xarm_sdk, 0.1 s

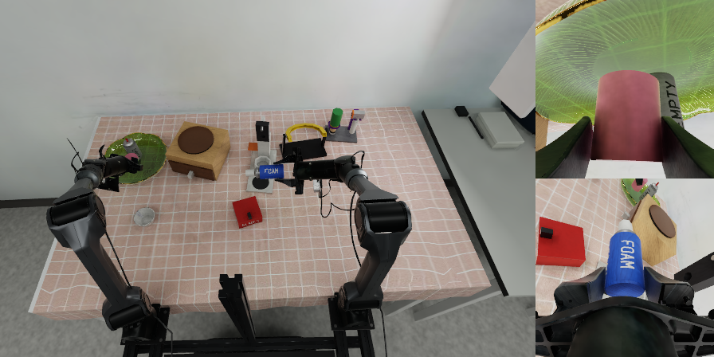R 389 -113 164, 34 81 -49, 81 2 59, 46. L 520 411 81, 71 -9 -70, 21 97 9, 45. Camera -158 -44 950, 55 -3 -83, -6 -100 0
right.set_servo_cartesian([389.2, -113.3, 163.5, 129.4, -39.9, 129.5])
right.set_gripper_position(383)
left.set_servo_cartesian([519.9, 411.1, 80.5, 173.0, 44.9, 162.6])
left.set_gripper_position(380)

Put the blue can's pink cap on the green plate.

right.set_servo_cartesian([389.1, -113.3, 163.4, 129.4, -39.9, 129.5])
right.set_gripper_position(283)
left.set_servo_cartesian([526.2, 407.0, 75.3, 182.5, 45.9, 171.6])
left.set_gripper_position(286)
